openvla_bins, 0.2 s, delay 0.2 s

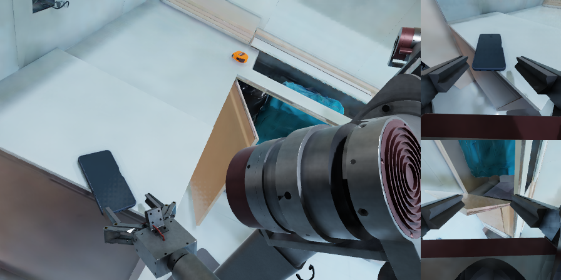R 535 90 1154, 22 12 97, 64 -77 -6, 82. L -181 137 647, -63 -32 71, 77 -19 60, 82. Camera 621, 35 -66 -66

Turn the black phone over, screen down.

128 128 128 128 128 128 255 127 128 128 128 128 128 255
